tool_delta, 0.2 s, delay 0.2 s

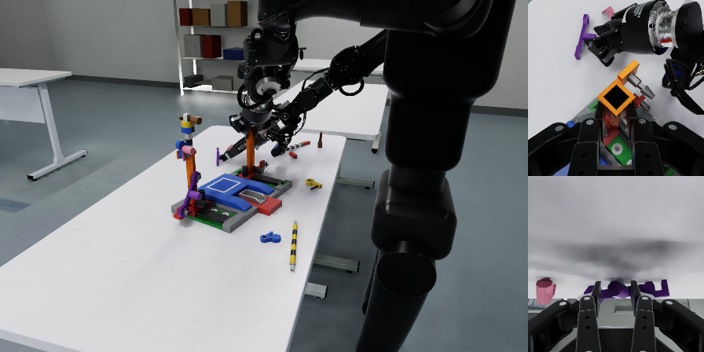R -126 453 1215, -76 61 22, -28 0 -96, 36. L -37 322 1041, -16 72 68, 97 -1 24, 22. Camera 470, 0 40 92, 100 0 0

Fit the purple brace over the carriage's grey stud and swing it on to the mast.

R500499500501500500475 L500500500500500500478
